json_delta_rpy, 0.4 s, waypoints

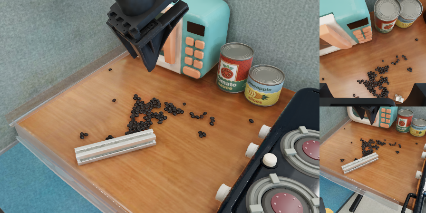R 372 73 120, 45 -8 -89, -25 -97 -5, 46. Camera 51 -240 393, 58 49 -65, 64 -77 -1

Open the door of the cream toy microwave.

{"arm": {"position": {"x": 94.7, "y": 33.5, "z": 44.0}, "rotation": {"roll": -5.7, "pitch": -11.4, "yaw": 17.6}}}
